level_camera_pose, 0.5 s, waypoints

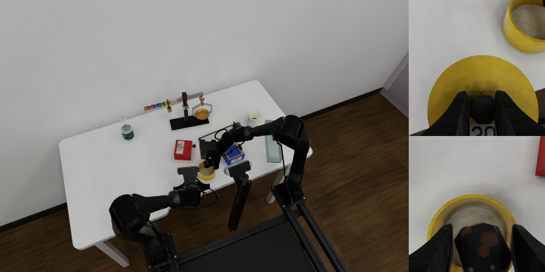R 13 1091 628, -45 89 -3, -7 0 100, 39. L -54 1055 498, -6 82 58, 100 1 10, 18. Camera 1181, 0 81 58, 100 0 0
R503773407455589497493500600039 L486764374494582558600501510018

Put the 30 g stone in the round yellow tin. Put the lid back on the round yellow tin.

R505773405457590495490501600022 L486764375494582558600501510004
